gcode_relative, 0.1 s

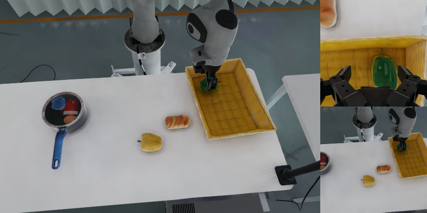R 441 220 123, 0 0 -100, -100 -1 0, 85. Camera 926 -50 882, -45 6 -89, 14 99 0

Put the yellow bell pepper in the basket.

G91 G1 X8.7 Y-10.6 Z-0.3 A0.0 B0.0 C-0.1 S85.0
